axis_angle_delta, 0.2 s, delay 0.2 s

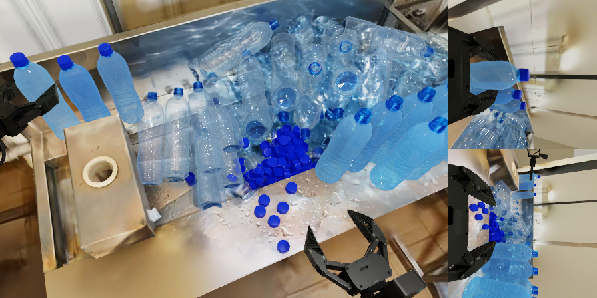R 459 -113 155, 71 69 -11, 70 -72 0, 95. L 500 621 218, 98 9 -19, 9 -100 0, 72. Camera 172 2 797, 47 19 -86, 38 -93 0

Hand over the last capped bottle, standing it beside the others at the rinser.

right position: 0.0 0.0 0.0; rotation: -0.42 -0.74 -0.53 0.1; gripper: 9.4
left position: 0.2 -0.1 -1.2; rotation: 0.46 -0.85 -0.27 0.8; gripper: 3.1
